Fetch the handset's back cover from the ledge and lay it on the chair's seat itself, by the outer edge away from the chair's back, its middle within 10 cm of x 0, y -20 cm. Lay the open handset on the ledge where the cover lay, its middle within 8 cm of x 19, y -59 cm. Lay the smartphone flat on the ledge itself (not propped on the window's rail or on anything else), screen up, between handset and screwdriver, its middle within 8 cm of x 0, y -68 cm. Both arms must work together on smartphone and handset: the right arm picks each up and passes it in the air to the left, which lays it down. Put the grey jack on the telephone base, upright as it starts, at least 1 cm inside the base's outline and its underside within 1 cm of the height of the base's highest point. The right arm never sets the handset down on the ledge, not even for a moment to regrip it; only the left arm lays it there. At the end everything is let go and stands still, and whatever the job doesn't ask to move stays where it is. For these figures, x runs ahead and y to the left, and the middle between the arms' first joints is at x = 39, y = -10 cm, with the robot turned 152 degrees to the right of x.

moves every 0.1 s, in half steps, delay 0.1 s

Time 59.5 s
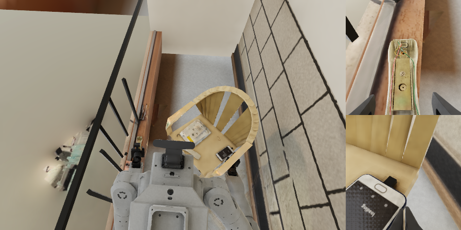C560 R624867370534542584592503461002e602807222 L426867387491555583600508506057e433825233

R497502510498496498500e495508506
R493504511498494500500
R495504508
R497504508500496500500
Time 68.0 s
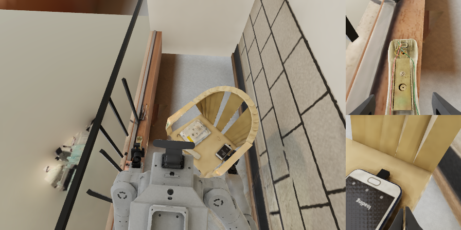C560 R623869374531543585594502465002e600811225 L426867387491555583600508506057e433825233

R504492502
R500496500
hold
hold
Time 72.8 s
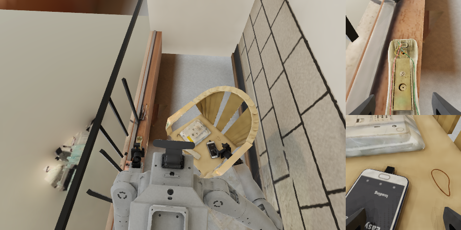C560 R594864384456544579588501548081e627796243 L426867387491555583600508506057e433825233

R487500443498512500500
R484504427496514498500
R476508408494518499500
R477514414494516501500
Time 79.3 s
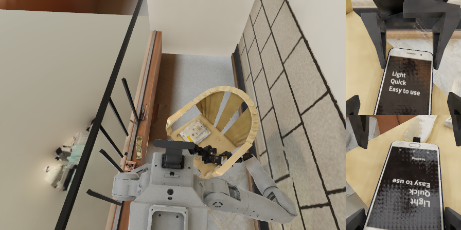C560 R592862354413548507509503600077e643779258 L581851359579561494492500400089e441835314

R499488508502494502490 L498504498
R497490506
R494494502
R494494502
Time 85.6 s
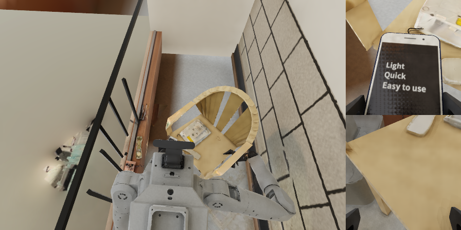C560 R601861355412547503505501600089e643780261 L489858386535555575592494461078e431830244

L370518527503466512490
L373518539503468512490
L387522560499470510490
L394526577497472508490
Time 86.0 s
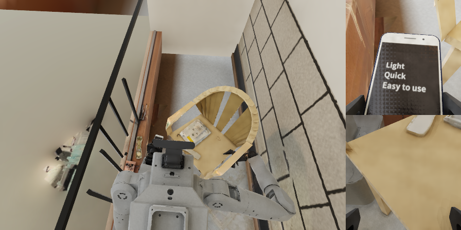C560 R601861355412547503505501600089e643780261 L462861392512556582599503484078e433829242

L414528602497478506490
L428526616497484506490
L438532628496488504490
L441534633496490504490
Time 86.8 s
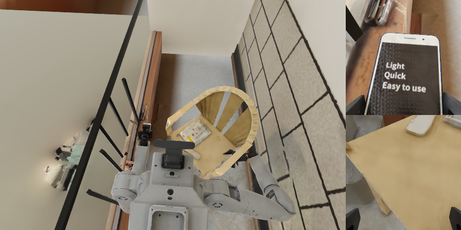C560 R601861355412547503505501600089e643780261 L436876432493561579600508503078e436838278

L471534535
L487534511
L496530498
L496524498
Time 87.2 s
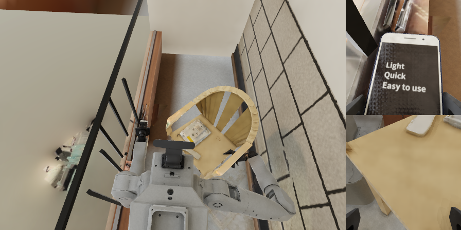C560 R601861355412547503505501600089e643780261 L430882439489561579599509506078e435839287

L496514498
L496512498
L496508498
L496508498
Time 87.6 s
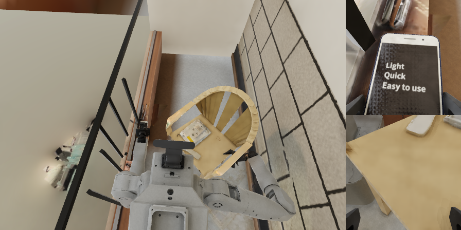C560 R601861355412547503505501600089e643780261 L430883439489560579599509506078e435839287

L496508498
L498508498
L498508498
L498508496
L498506496
L498508496
L498506498
L498504498500500502514
L498506496500500502511
L498506496498500500509
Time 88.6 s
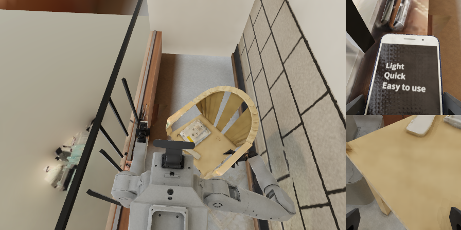C560 R601861355412547503505501600089e643780261 L430883439489560579599510506078e435839287

hold
L500496502
hold
L500496500
L500496500
L504486500500498500500
L506478498
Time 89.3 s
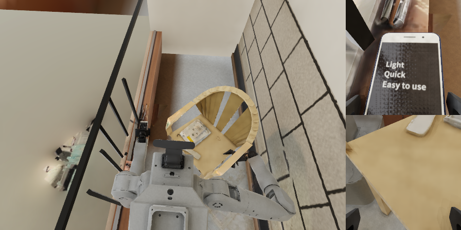C560 R601861355412547503505501600089e643780261 L430884439489561579599510506087e435839287

L520460496502492500500
L530450493502486500500
L543454490500484498500
L549462488500486496500
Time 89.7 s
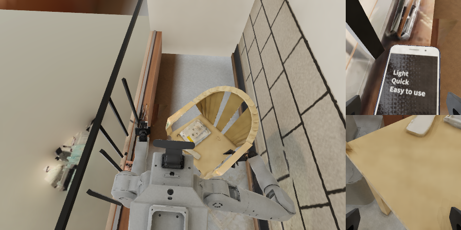C560 R601861355412547503505501600089e643780261 L431876439483560578598512513087e439839287

L535474491500490496500
L524484494500494498500
L512494497e496500498
L504498498e486500499
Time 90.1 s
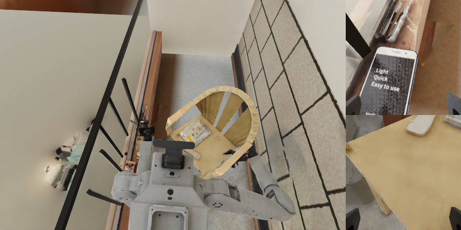C560 R601861355412547503505501600089e643780261 L439871437479560577598510519087e448839286

L494498499
L494498499
hold
hold
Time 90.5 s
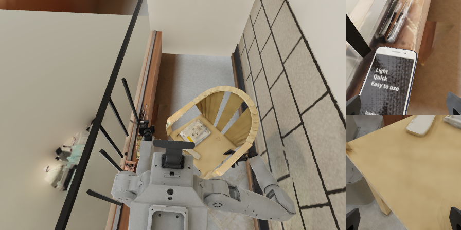C560 R601861355412547503505501600089e643780261 L439871437479560577598510519087e446839286

hold
hold
hold
hold
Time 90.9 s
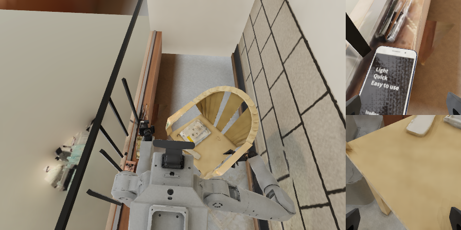C560 R601861355412547503505501600089e643780261 L439871437479560577598510519087e446839286

hold
hold
hold
hold
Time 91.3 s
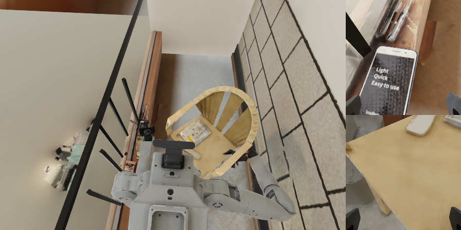C560 R601861355412547503505501600089e643780261 L439871437479560577598510519087e446839286

hold
hold
hold
hold
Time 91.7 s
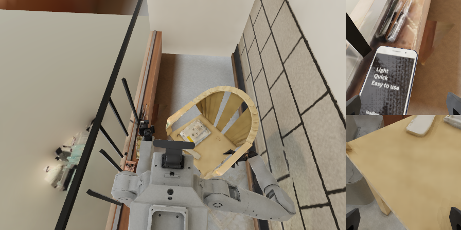C560 R601861355412547503505501600089e643780261 L439871437479560577598510519087e446839286

done
